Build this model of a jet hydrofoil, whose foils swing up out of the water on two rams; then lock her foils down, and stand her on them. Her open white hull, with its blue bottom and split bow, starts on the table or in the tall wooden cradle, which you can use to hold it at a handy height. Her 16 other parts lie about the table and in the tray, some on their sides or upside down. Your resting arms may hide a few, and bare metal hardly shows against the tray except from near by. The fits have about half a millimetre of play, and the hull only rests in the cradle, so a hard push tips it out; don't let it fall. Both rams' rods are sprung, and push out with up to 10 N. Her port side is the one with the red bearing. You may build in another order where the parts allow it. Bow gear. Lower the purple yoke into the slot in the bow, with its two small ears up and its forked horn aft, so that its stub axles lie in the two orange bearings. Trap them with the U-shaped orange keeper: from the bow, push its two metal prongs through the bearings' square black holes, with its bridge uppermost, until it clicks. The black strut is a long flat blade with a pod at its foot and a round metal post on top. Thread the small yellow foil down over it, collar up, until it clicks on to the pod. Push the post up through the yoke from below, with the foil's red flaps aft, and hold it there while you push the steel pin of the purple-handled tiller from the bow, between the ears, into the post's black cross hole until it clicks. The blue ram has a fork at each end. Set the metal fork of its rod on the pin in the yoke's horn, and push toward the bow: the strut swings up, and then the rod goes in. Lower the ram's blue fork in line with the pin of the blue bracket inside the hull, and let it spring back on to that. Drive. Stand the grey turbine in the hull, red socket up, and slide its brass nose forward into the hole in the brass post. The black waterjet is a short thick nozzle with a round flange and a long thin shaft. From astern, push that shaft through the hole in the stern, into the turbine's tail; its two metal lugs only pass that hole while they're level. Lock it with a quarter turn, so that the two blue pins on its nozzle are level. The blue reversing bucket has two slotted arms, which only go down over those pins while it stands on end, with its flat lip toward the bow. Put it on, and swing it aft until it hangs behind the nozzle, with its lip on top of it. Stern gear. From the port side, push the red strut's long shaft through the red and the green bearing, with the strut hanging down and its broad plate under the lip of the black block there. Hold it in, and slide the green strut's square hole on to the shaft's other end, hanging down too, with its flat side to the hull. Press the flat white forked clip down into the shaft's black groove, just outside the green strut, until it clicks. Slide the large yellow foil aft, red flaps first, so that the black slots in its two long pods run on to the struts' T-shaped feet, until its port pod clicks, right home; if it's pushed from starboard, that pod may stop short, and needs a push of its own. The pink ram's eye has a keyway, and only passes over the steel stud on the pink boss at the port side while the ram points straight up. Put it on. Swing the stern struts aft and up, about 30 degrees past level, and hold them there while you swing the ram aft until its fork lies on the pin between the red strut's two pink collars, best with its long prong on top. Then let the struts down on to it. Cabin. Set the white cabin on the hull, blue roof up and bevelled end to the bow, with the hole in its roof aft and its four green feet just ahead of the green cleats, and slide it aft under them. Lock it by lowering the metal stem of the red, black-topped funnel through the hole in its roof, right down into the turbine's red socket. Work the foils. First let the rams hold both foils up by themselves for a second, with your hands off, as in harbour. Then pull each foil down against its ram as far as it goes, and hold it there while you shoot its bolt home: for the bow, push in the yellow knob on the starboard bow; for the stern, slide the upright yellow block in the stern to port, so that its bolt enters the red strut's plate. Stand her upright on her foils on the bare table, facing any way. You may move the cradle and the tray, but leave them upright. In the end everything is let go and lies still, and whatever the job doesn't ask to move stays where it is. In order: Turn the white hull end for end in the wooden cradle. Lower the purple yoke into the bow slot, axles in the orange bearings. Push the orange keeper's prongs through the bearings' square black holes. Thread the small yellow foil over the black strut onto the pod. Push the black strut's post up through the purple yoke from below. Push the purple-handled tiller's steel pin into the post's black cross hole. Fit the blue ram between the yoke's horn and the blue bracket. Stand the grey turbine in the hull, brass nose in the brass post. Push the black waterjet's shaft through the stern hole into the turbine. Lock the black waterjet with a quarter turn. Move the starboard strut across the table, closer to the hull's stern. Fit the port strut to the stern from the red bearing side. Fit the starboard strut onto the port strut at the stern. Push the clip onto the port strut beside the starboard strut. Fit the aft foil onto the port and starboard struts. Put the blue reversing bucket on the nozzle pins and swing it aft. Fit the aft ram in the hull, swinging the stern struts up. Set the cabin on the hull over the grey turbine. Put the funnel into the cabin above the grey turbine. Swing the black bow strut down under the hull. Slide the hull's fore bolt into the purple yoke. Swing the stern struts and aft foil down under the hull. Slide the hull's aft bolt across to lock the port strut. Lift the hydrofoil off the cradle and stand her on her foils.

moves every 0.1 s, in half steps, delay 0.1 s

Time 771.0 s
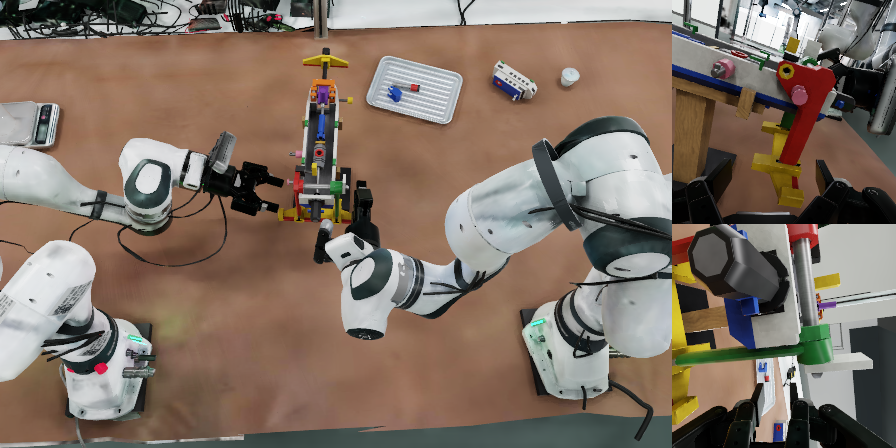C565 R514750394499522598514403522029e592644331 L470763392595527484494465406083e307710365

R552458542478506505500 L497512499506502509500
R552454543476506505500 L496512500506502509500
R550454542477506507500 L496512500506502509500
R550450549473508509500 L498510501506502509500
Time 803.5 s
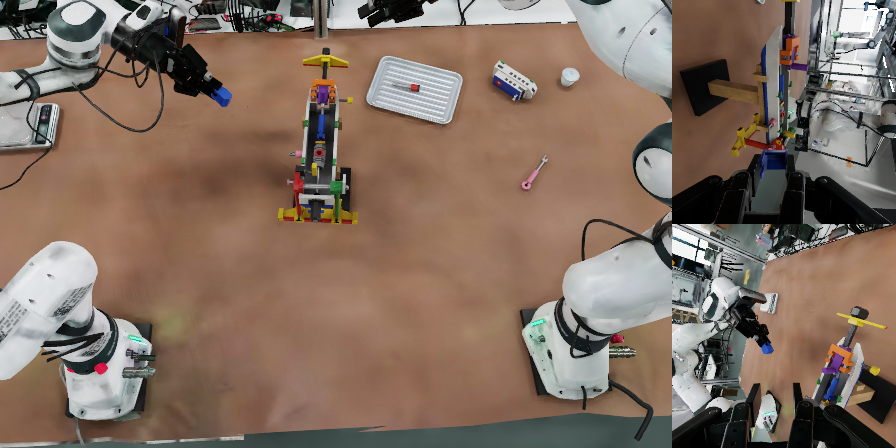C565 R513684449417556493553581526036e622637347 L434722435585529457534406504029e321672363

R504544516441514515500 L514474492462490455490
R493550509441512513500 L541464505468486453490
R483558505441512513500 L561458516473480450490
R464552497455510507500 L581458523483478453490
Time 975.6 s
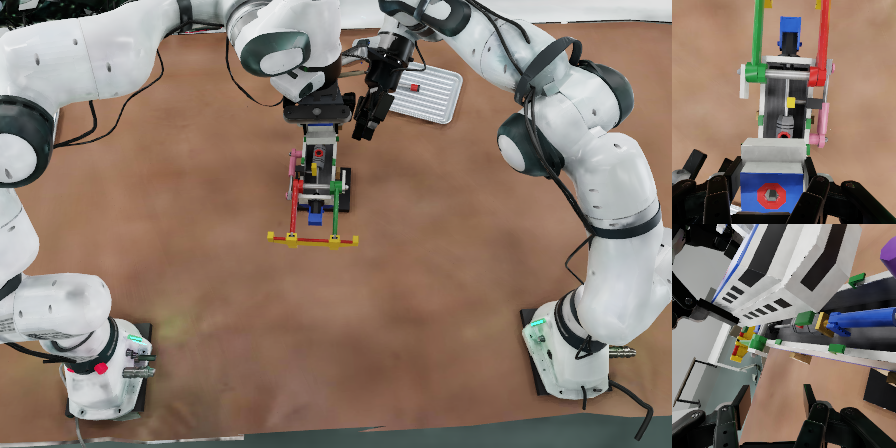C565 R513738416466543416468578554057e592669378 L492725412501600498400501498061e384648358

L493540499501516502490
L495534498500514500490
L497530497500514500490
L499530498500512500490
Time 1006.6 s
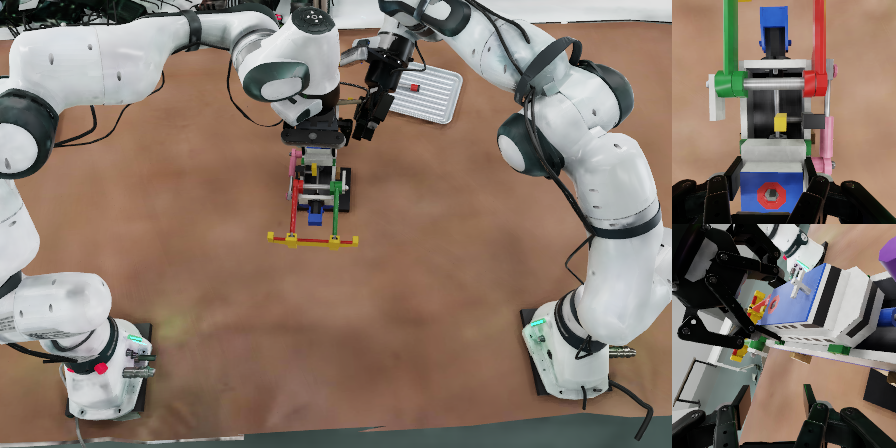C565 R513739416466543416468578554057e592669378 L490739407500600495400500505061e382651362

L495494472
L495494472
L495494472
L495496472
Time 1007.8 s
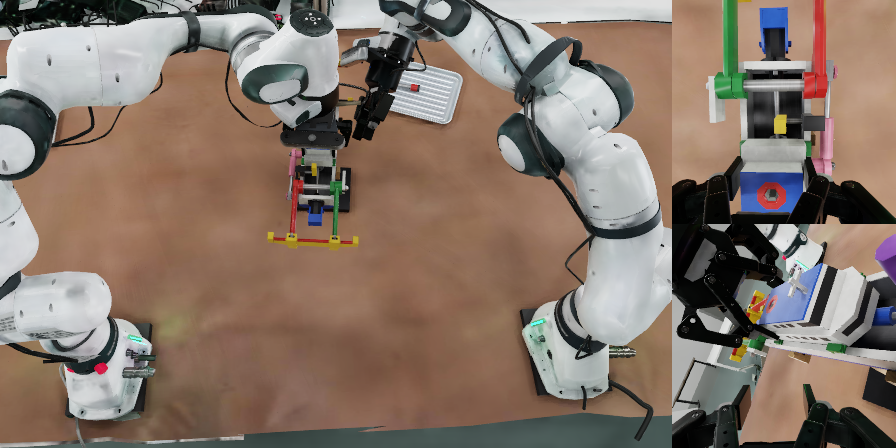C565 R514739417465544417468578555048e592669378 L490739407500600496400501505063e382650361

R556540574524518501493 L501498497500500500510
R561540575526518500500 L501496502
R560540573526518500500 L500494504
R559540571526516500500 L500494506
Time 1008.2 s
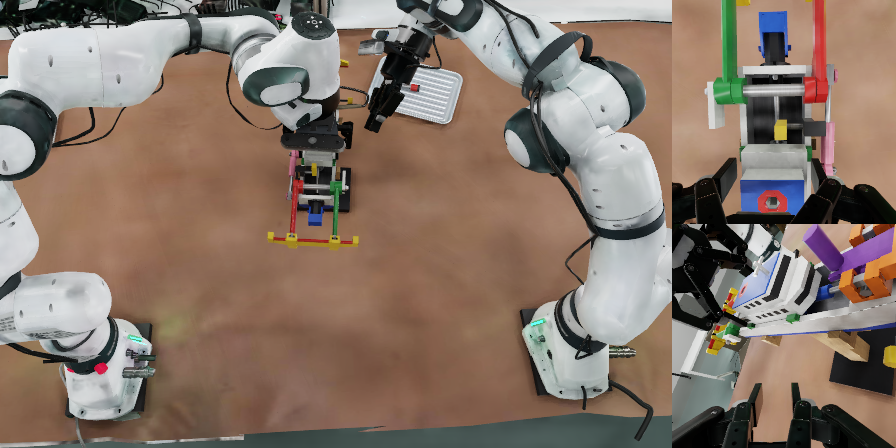C565 R520745428457553427475571566033e595666378 L490740406500600495400500506075e382650361

R559540571525516498500 L500494506
R557542572525516498500 L500494506
R557542572525516498500 L499468507
R557542572525516498500 L499444509
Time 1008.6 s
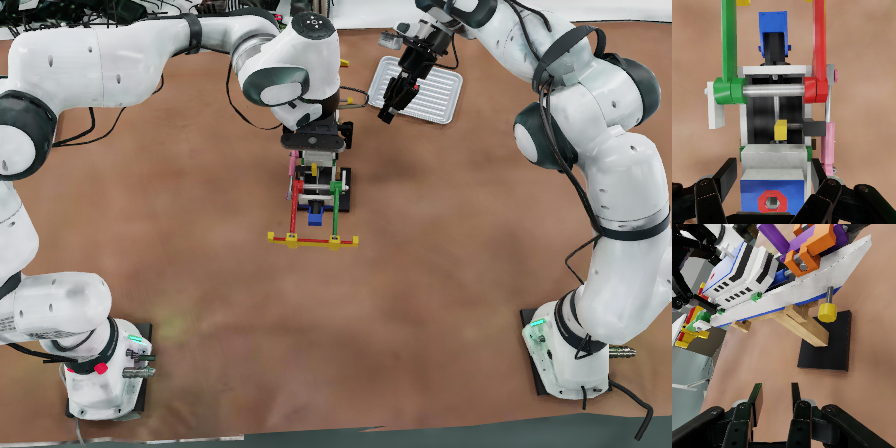C565 R528751439450561438482562576033e598663377 L490740406500600495400500505075e382650361

R557540572525516498500 L499420509
R557538572525516498500 L494402507
R557538572526516500500 L489394505
R555536572526516500500 L486394503
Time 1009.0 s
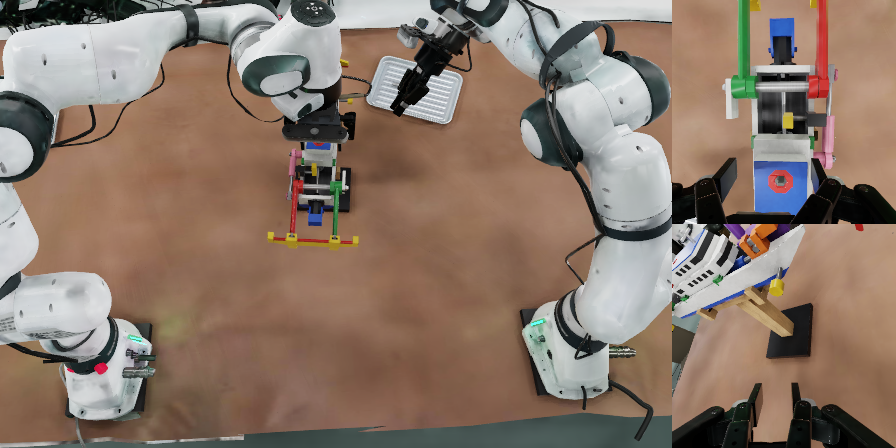C565 R537757451446569452491553585033e600662377 L492732407501600496400501504075e382649360

R554536573526516500500 L486420502
R552534574527516502500 L486448502
R548532575525518503500 L485472500
R546532576525518503500 L486484497
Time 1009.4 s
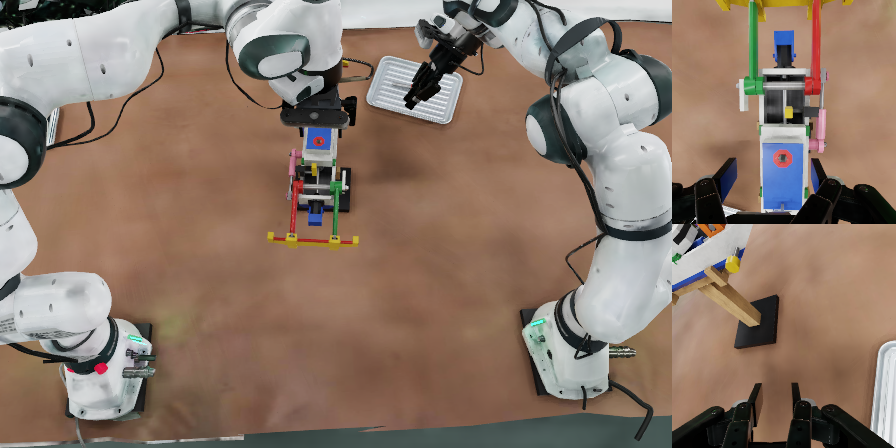C565 R546763461443575466500541591033e602661377 L492722408501600497400501504075e383648357

R547532578525518503500 L486486497
R545532579526518505500 L487486499
R546534581526518505500 L487486499
R547536583525518503500 L489486500
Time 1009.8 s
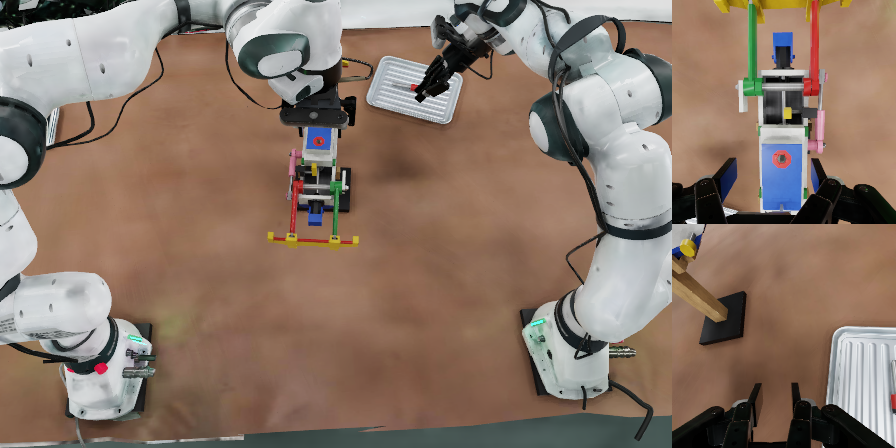C565 R554768472441578481509530595033e603661378 L492722408501600497400501504075e383647357

R547540583525518503500 L491488499
R546542585525516503500 L491488499
R544548588527516502500 L491488499
R543550590526516500500 L491488499
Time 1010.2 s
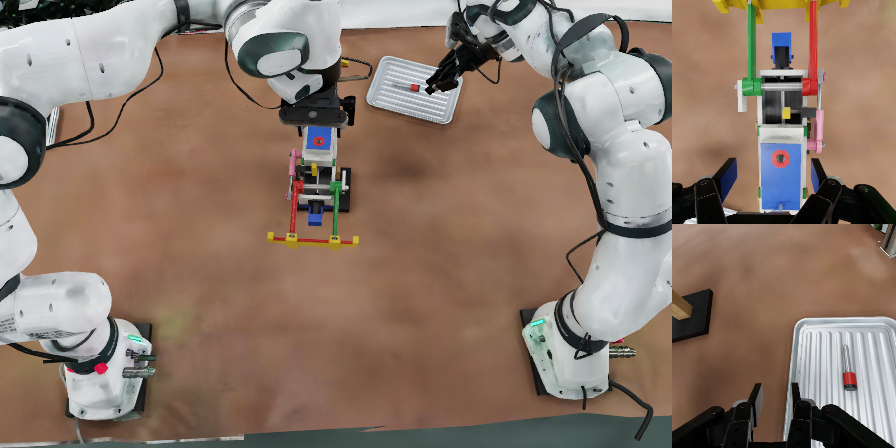C565 R562772483439579497519518596033e605661379 L491722408501600496400501504075e383647357

R541552589524516501500 L491488499
R534550583522514502500 L491488499
R525546578520512502500 L494488500
R518540570518510501500 L494490500
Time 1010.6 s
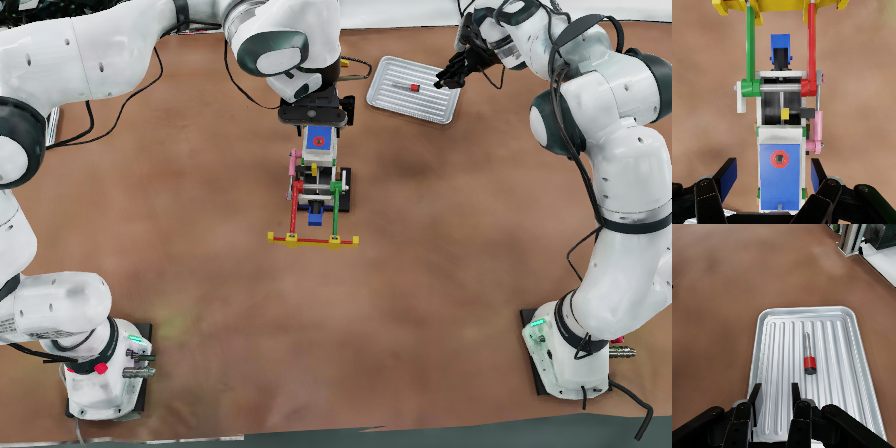C565 R570779493440579512529507596033e605664382 L491722408501600495400501505075e382647357

R507528560513506501500 L497494499
R491528551510502503500
R479526545508500503500
R476528542508498503500
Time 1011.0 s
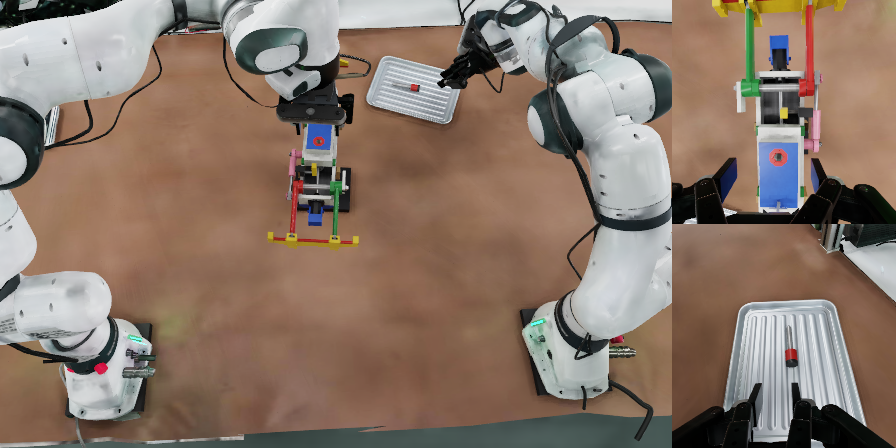C565 R573782497441579518533503594033e606666384 L490721408501600495400501505075e382647357

R477530540507498501500
R477530540507498501500
R479530539505498502500
R479528539505498502500
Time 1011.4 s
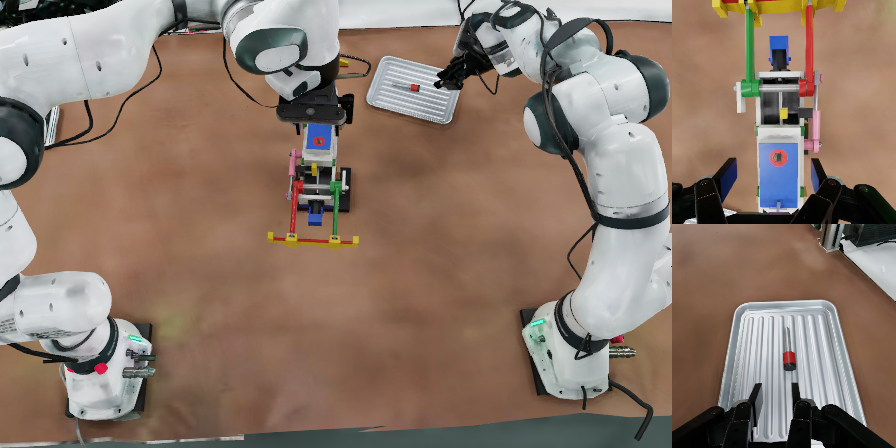C565 R571785498441579519533502594033e605668385 L490721408501600495400501505075e382647357

R481526538505498502500
R484522535506500504500
R486516534506500504500
R489512531506498504500
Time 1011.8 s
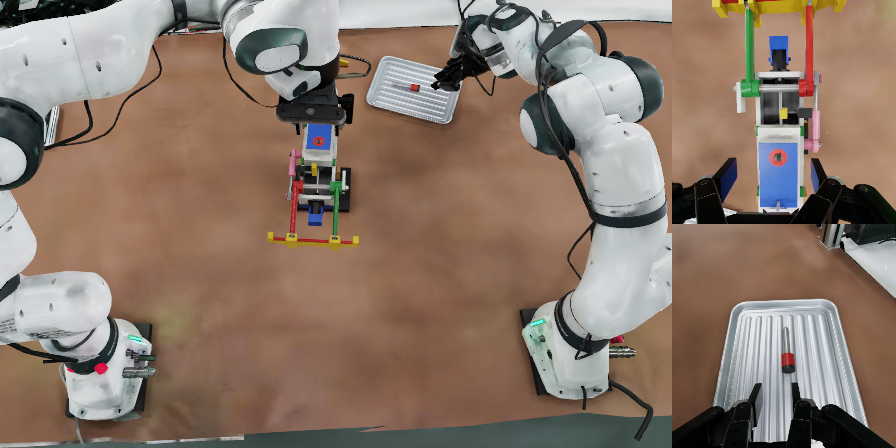C565 R570787499441579519533501594033e604670386 L490720408500600496400501505075e382647357

R489510531505498502500
R489510531505498502500
R488510529
R490510528
R490512528
R490512528
R490512528
R490512528
R490512528
R491510525
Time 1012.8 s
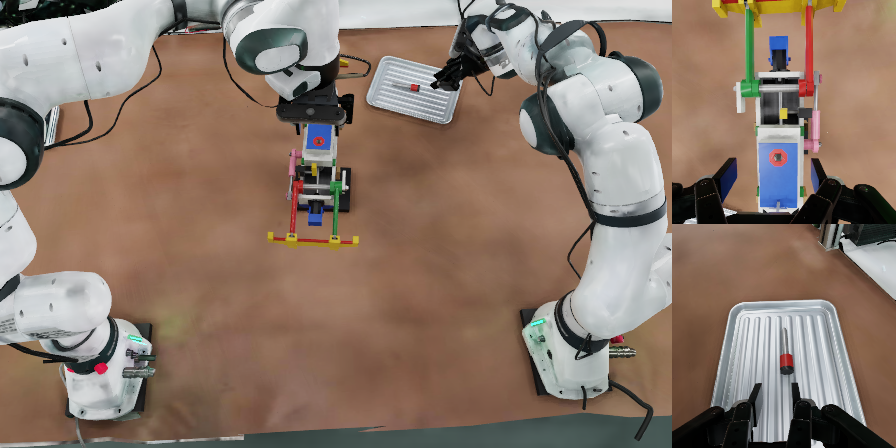C565 R569787500441578520533501594033e604671387 L490721407500600496400501505075e382647357

R491506521
R493502516
R495496509
R494492507
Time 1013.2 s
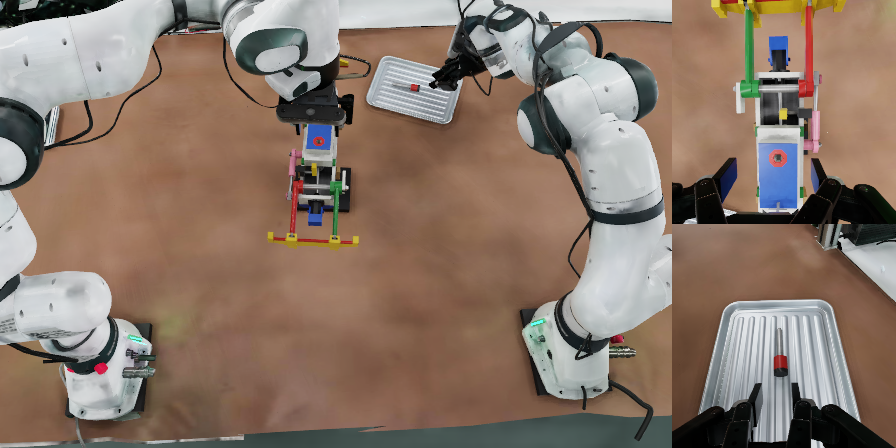C565 R569789502441578520532500595033e604674389 L490721407500600495400500505075e382647357

R495492504
R495492504
R497492503
R497494503
R497494503
R497494503
R494494502
R494494502
R496494502
R497494503
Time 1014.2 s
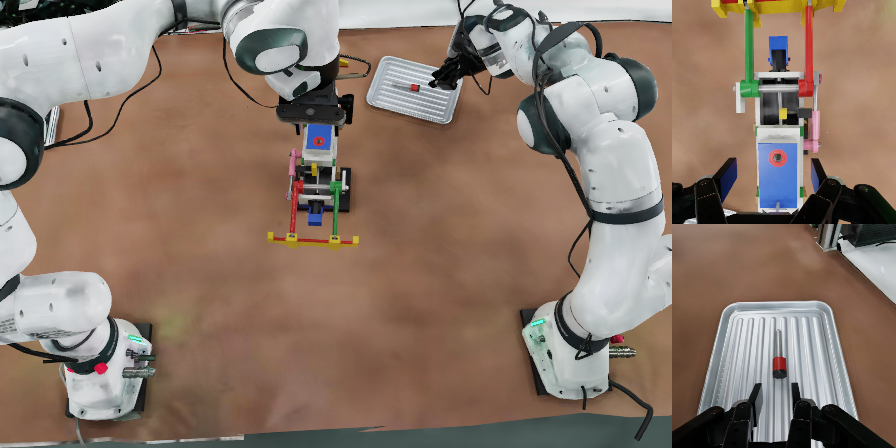C565 R569789503441578520532500595033e604674389 L490721407500600495400500505075e382647357

R499494503
R499494503
R498496501
R498496501
R498496501
R498496501
R498496501
R498496501
R498496501
R498496501
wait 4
R488516503501498502500
R474532506
R477532507
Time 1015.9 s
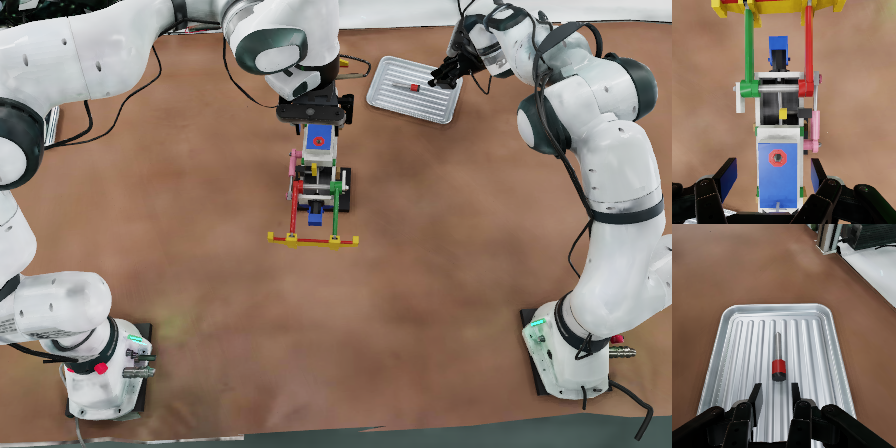C565 R567789503440577521532499595033e604674389 L490721407500600495400500505075e382647357

R474542511500496500500
R476544514
R474542517
R478538515
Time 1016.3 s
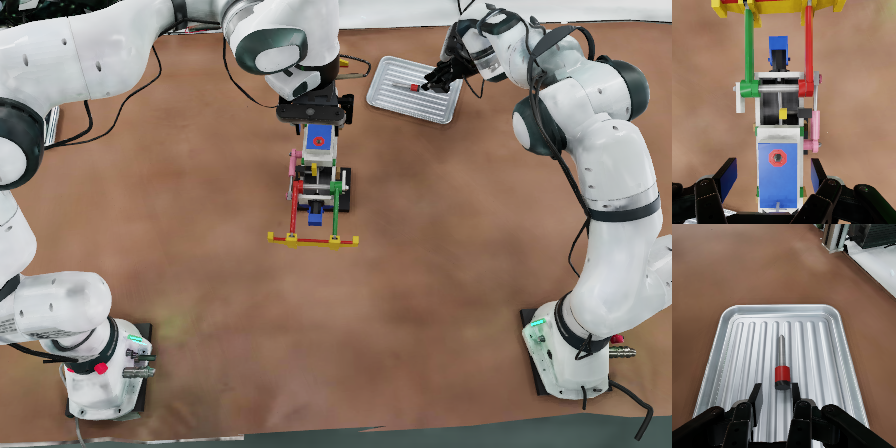C565 R563793503439577520531500595033e603678391 L490721407500600495400500505075e382647357

R480532515
R484526513
R487522512
R487520512
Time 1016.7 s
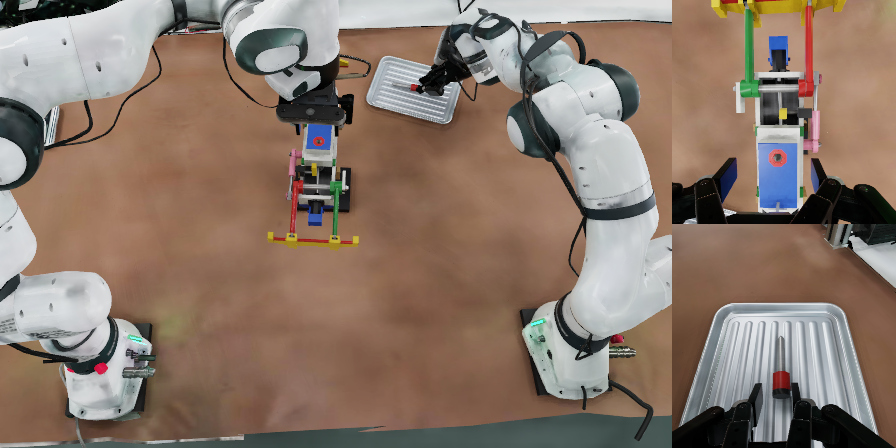C565 R561797505439577520530499595033e602682392 L490721407500600496400500505075e382647357

R489520511
R489522509
R492518507
R494514507
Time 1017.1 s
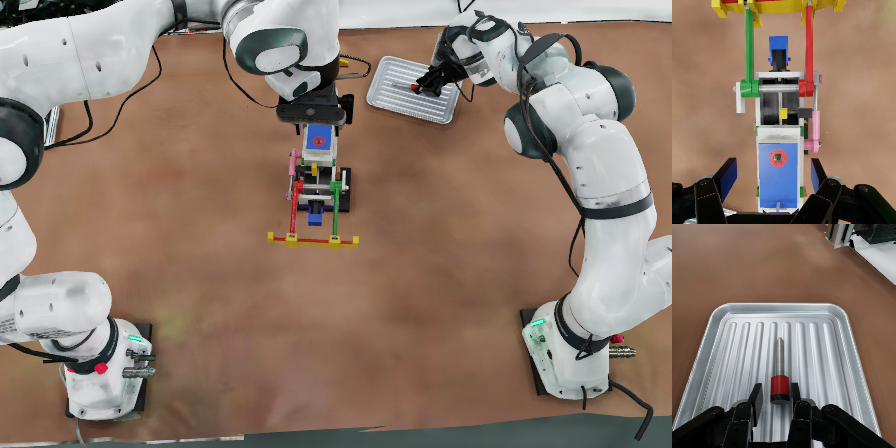C565 R559799505439577520530499596033e602684393 L490721407500600496400501505075e382647357

R496510506
R498506505
R500506504
R499506503
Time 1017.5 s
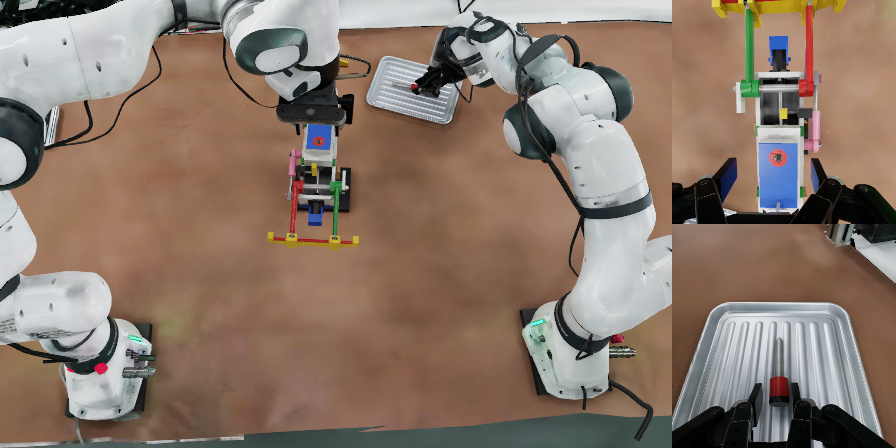C565 R559800506439577520529499596033e602685393 L490721407500600496400501505075e382647357

R499506503
R499506503
R499506503
R499506503
R499506503
R498506501
R498504501
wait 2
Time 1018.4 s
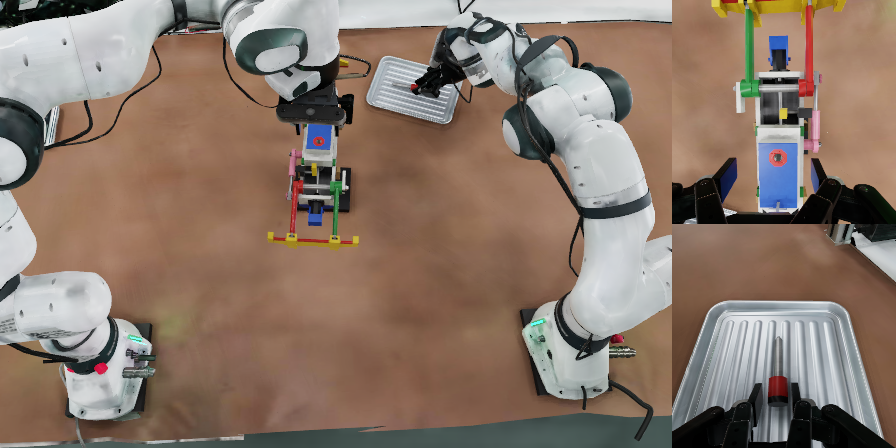C565 R559801506439577520529499596033e602685394 L490721407500600496400501505075e382647357

hold
R500500500497502499467
R500500500497500499467
R500500500499500498467
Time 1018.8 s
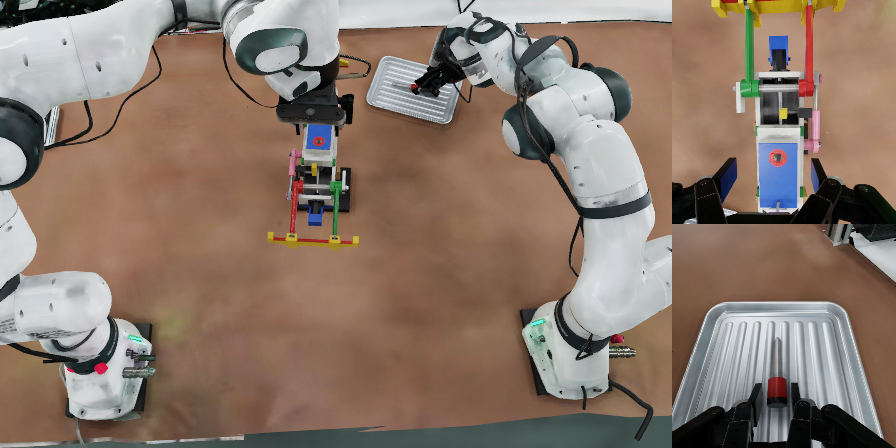C565 R558801506439577520530500595026e602685394 L490721407500600496400501505075e382647357

R501502497499498498480
R501502497499498498480
R501502497499498498480
hold
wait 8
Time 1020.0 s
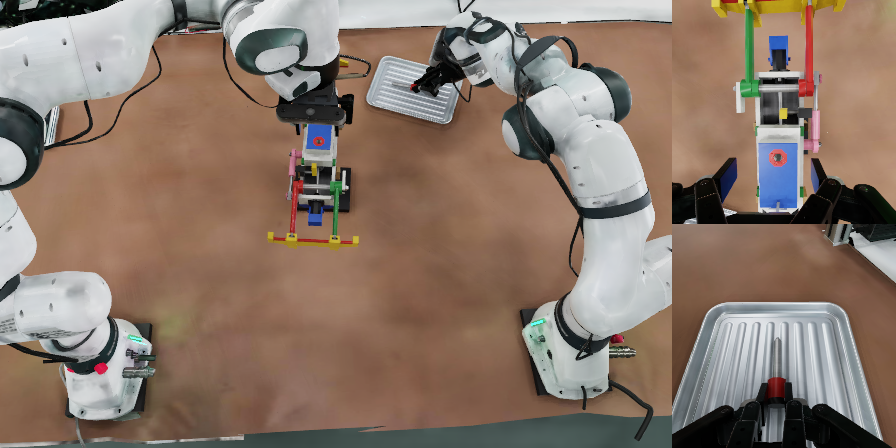C565 R558801506439577520530499595020e602686394 L490721407500600496400501505075e382647357

hold
hold
hold
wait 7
R501494497 L491500515490490496500
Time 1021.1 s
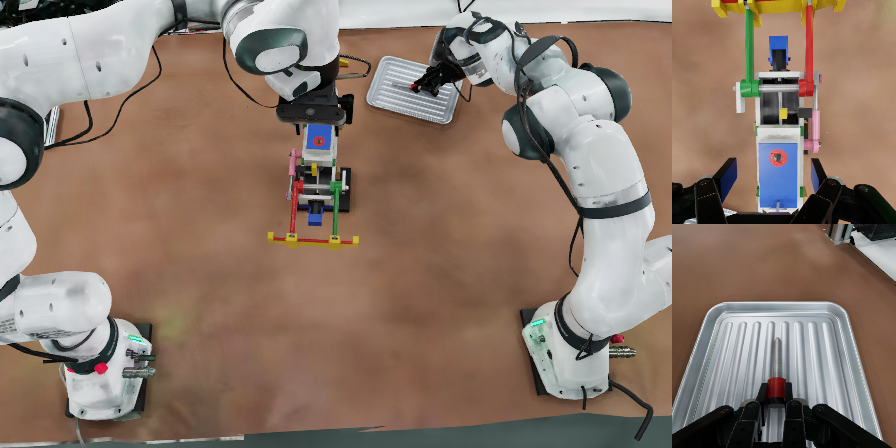C565 R558801506439577519530500595020e602686394 L490721407500600496400501505075e382647357

R501488497 L483500528478480494500
R502470499 L477498544468472491500
R500454500 L477496550463468489500
R497424497500504500490 L482496542463472489500
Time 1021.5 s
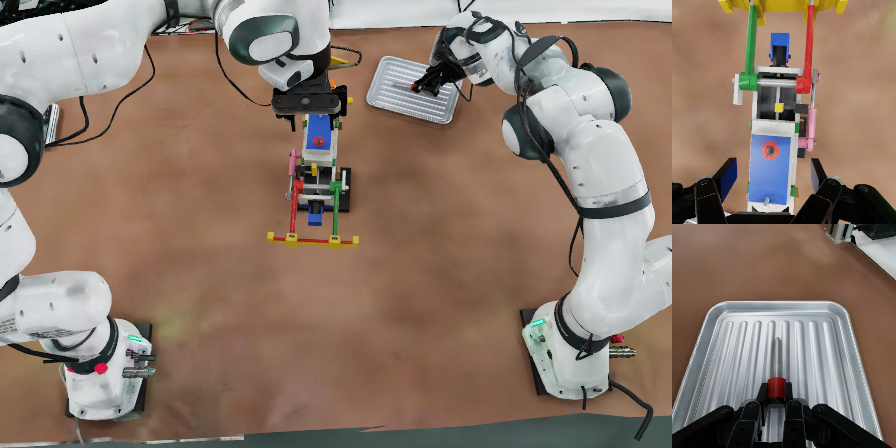C565 R559800506440578519529500596020e602685394 L487721412504599489400503496075e381648358

R493398494499506503490 L491498532464474491500
R489378489497506503490 L496502523464476491500
R492398481497504503490 L505502511470482495500
R488402464489514505490 L502500514469480493500
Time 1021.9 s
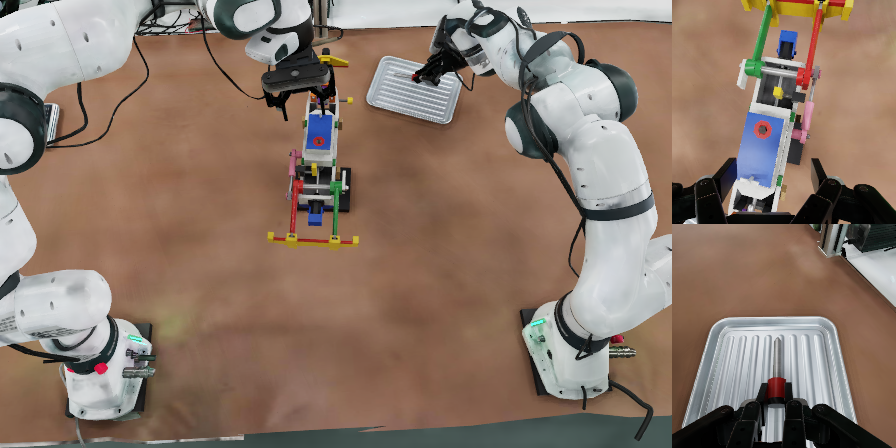C565 R558790508440578519531501595020e602681392 L483721418510597477402507483075e378651363

R484410450479524506490 L498500520467478492500
R483424448479524506490 L495498519469480493500
R477418443476526505490 L490500528465476493500
R474412437473530507490 L487500531460474492500
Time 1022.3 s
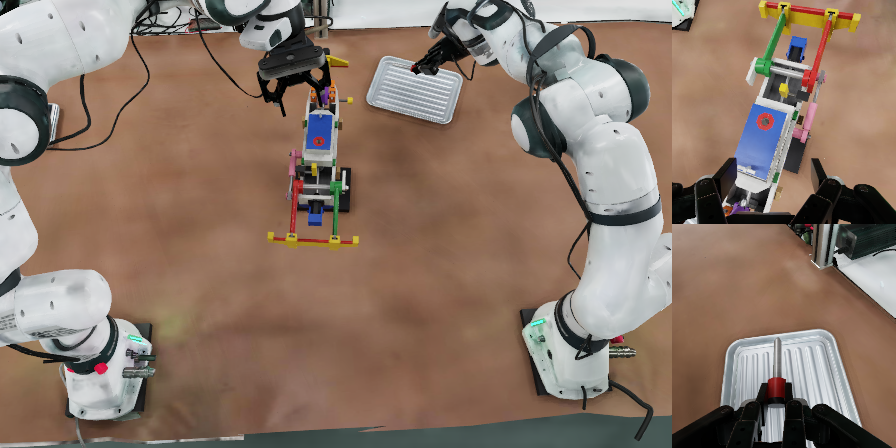C565 R555780505441579518541510591020e601674387 L482720422516593468404508473075e377655368

R482428445479524506490 L493502525465478493500
R478422442477528507490 L493504526464478491500
R480418439473530509490 L493506526460476492500
R485432448479524506490 L497504519467480494500
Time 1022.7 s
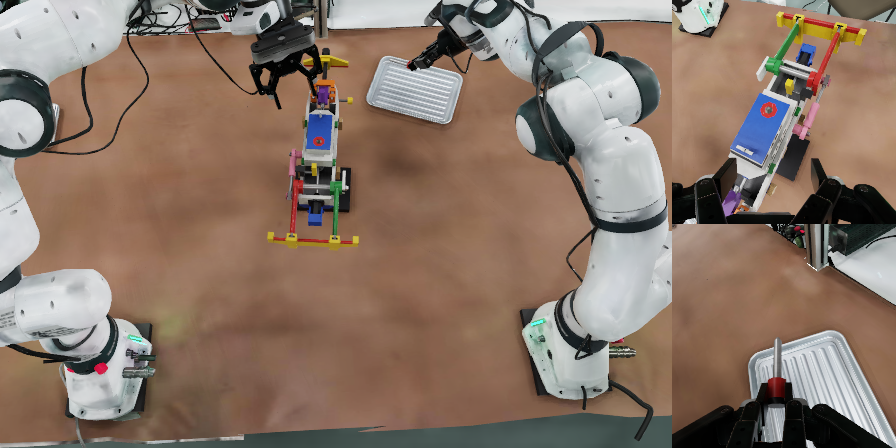C565 R551771500442580516553521582020e601667382 L479720427524588459408507461075e375659372

R479422444477526507490 L498514516465478493500
R478416440473530509490 L500522511462476492500
R483430447479524506490 L502522504467480494500
R479424444477526507490 L503534503465478493500
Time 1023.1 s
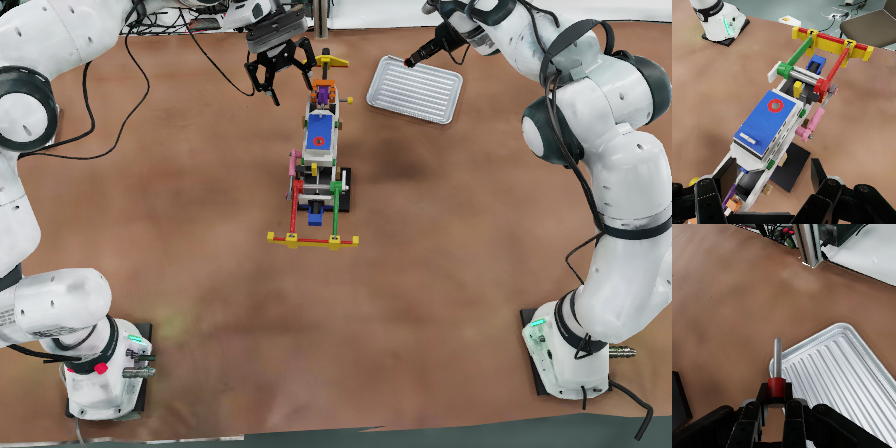C565 R548762495443581514563533570020e601661377 L477722430532581451413505451075e373664376

R478418440473530509490 L508542499462474492500
R483432447480524508490 L511538495469480493500
R477424444478526509490 L510532494476486495500
R475418439475530508490 L511518491484492498500
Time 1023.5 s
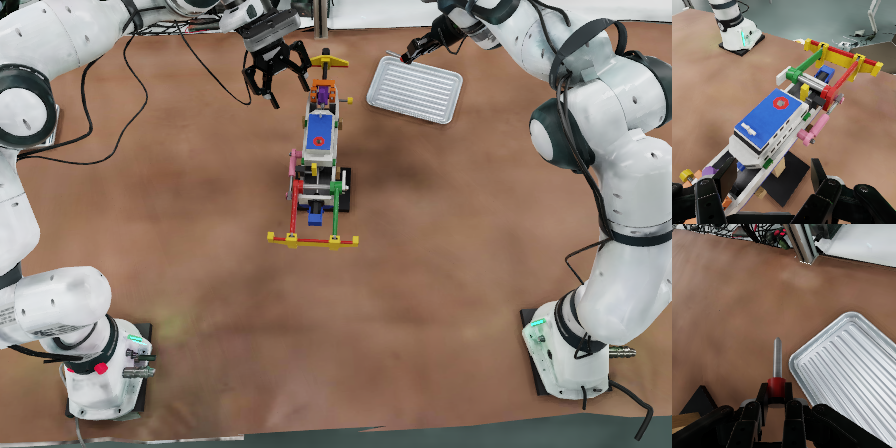C565 R545754490443581512572542556020e601657372 L476726431540573445419501442075e370667379

R481432447479524506490 L513508490488496498500
R477424444478526509490 L513504490491498499500
R476418441474530511490 L513504490491498499500
R483432448480524508490 L513504490491498499500
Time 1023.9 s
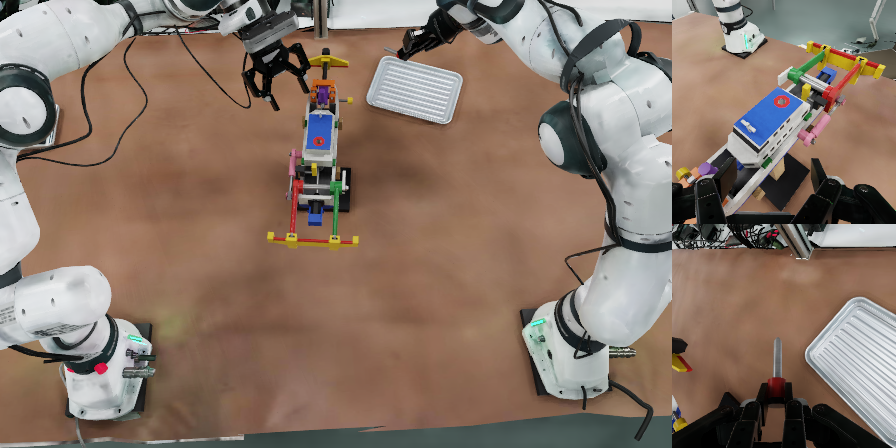C565 R541745485443582511578549539020e603652368 L476727431542571444420500441075e369668380

R479424444478526509490 L513504490491498499500
R475418439476528510490 L513504490491498499500
R481432447480522508490 L513504490492498501500
R477424443478524509490 L511504491493498499500
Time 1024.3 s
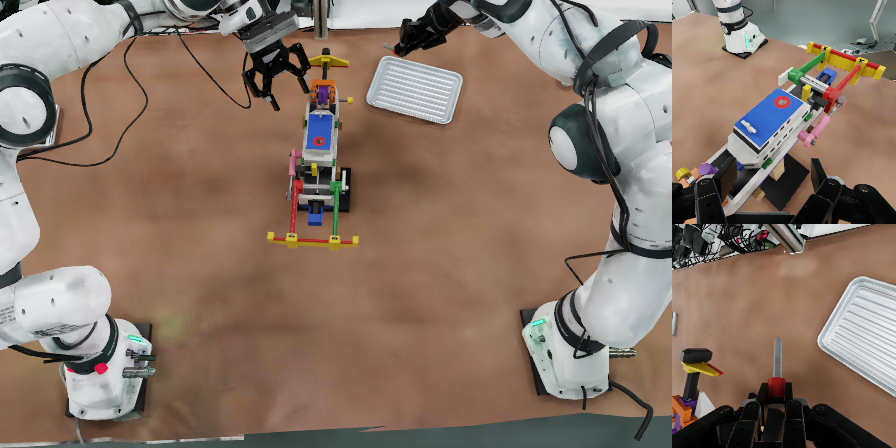C565 R538737480443582509581554521020e604649363 L477727431542571443420500440075e369669380

R476420441474528511490 L508506493
R481434449480524508490 L505506496
R477426444478526509490 L506504498
R475420439474528511490 L504504498
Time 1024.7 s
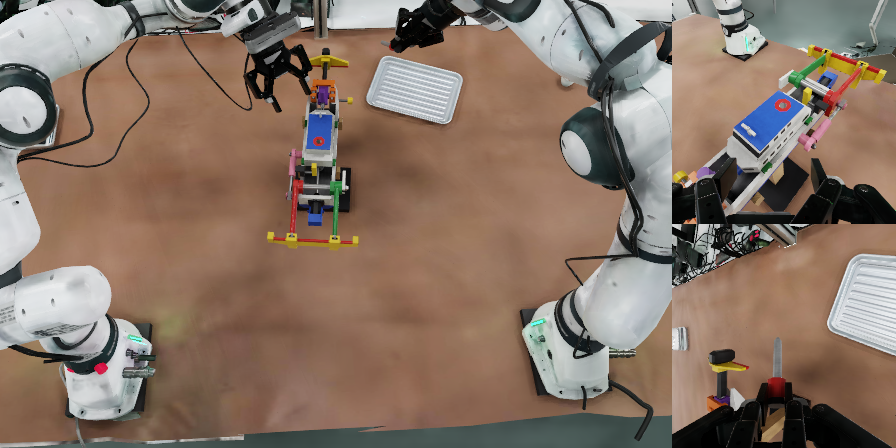C565 R534728475443582507582558502020e606646359 L477727430542570442420499440075e369669380

R480432446480522508490 L504504498
R477424444478524509490 L504504498
R476418441476528510490 L504504498
R480432450480522510490 L504504498
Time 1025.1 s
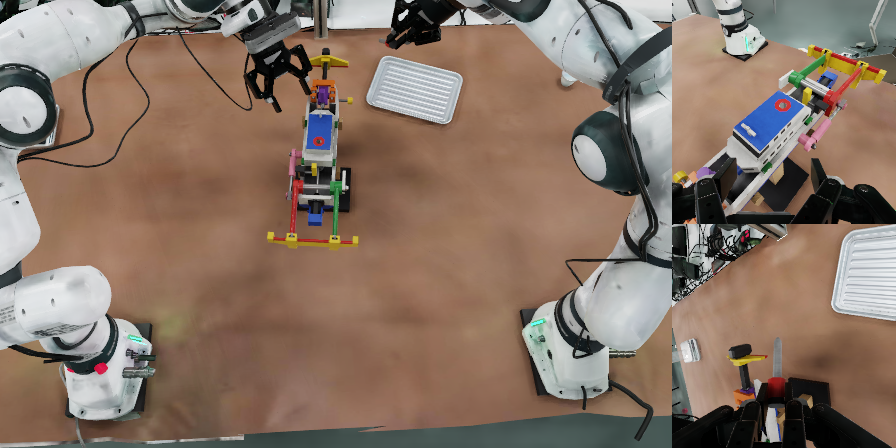C565 R531720470442581505580558483020e609643356 L477727430542570442420499440075e369669380

R475424445479524511490 L504502498
R474420441474528511490
R481434449480522508490
R474432441478524509490
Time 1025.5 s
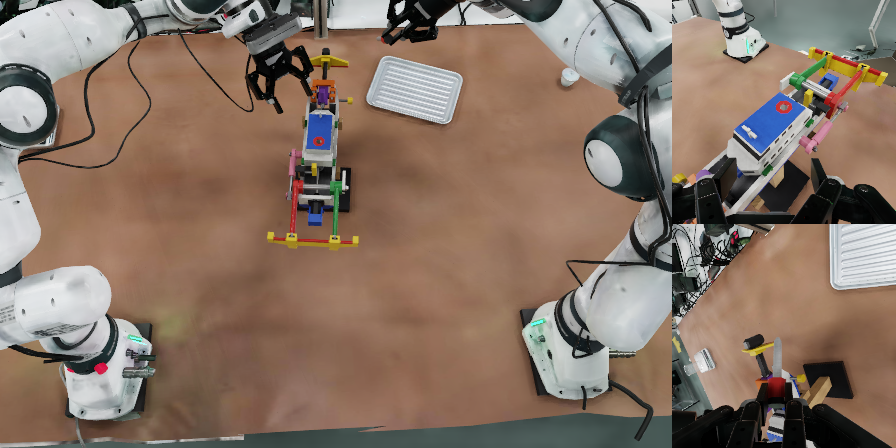C565 R527712465441580504574556464020e611641353 L478727429543569442420499440075e369670381

R469430435474528511490
R457444420470534512490
R449458406469536513490
R460472419479524511490
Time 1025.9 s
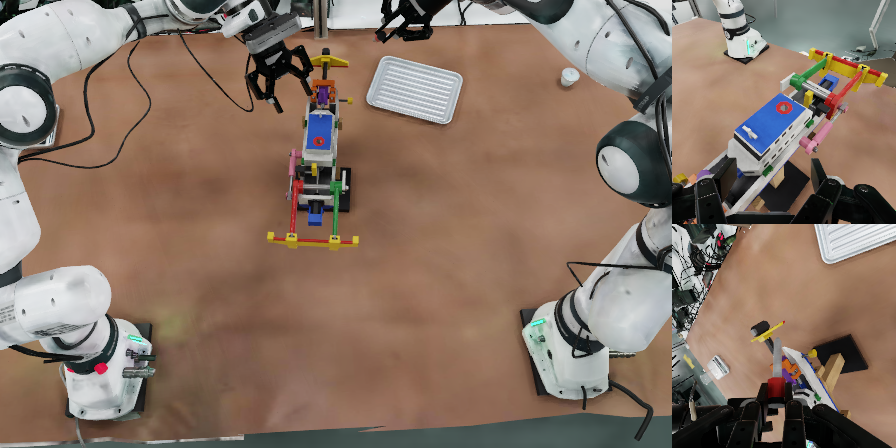C565 R522705458439579502565551444020e613639349 L478727430543569442420499439075e368670381

R458480418479526511490
R457484416479530511490
R466482432484524509490
R460482423482526509490
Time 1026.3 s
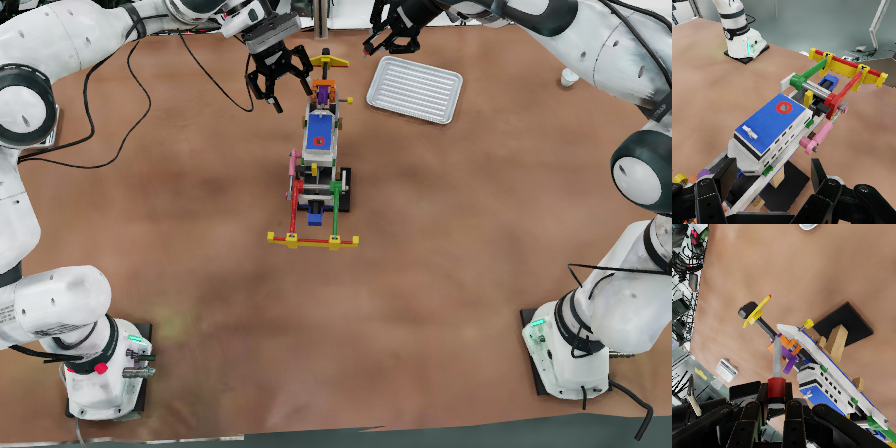C565 R516704449438578500555543429020e616638346 L478727430543569442420499439075e368670381

R458478418479530511490
R468478431483524511490
R465478424481526512490
R460478417479530511490
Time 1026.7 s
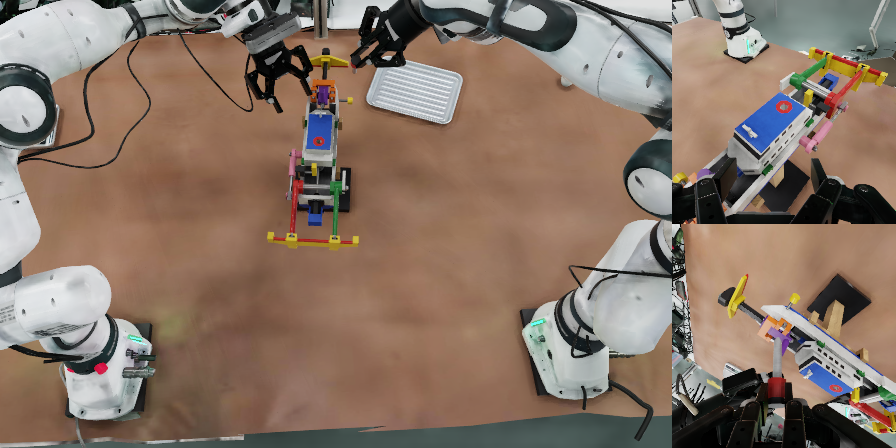C565 R509704440437577499543535417020e617636342 L478727430543569442420499439075e368670381

R469478430483526511490
R464478422481526512490
R460480417479530511490
R470478432483524511490
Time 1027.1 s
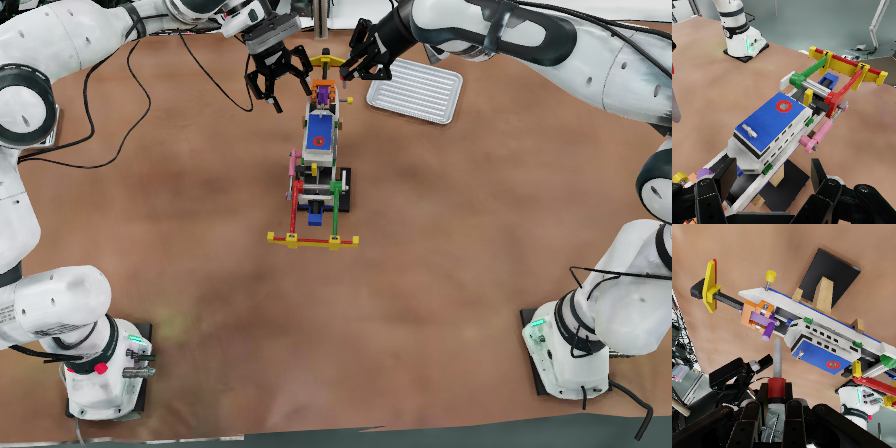C565 R503704432435576499530525408020e619636340 L478727430543569442420499440075e368670381

R465478424481528512490
R463478420477532512490
R472478431483526511490
R468478427481526512490
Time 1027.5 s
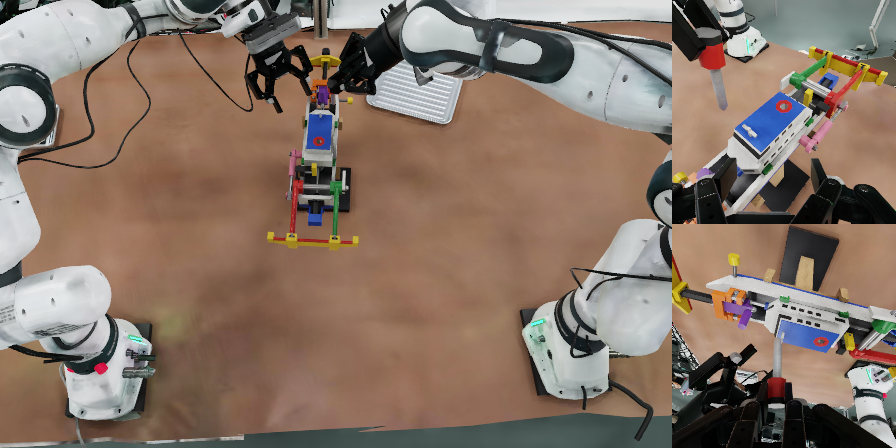C565 R497704423434575500515514402020e620635338 L478727430543569442420499440075e368670381

R471480430481526512490
R473480433481524512490
R479492444487520512490
R488502455491514510490
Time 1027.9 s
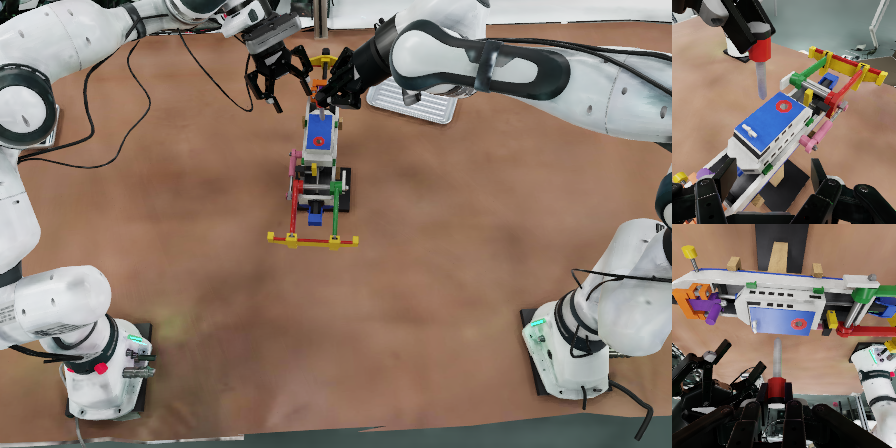C565 R491705416433574501503503400020e621635336 L478727430543569442420499440075e368670381

R495508465496510510490
R499506470497508510490
R499498477497506510490
R498496479499504509490
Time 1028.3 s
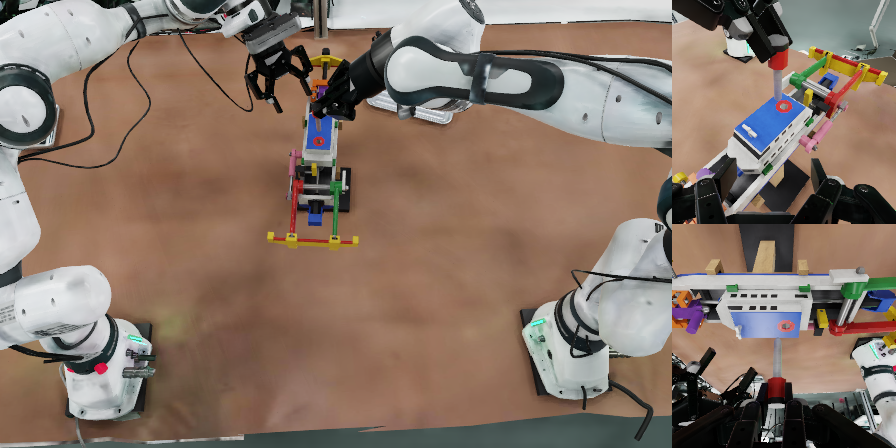C565 R490708412432574501498500400020e620635335 L478727430543569442420499440075e368670381

R498496484502504510490
R498498484502502510490
R496502484504502509490
R497500486504500509490
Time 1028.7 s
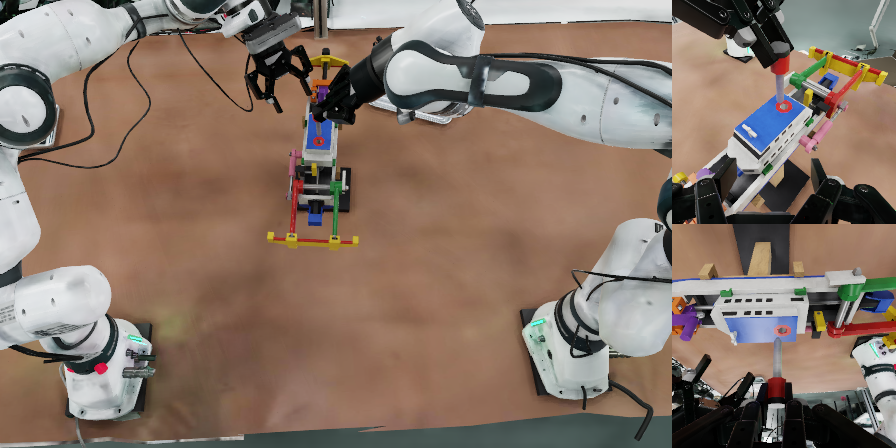C565 R490710411432573501496498400020e620635335 L478727430543569442420499440075e368670381

R495496489506500509490
R496492491507498508490
R494488491507498508490
R494488491507498508490
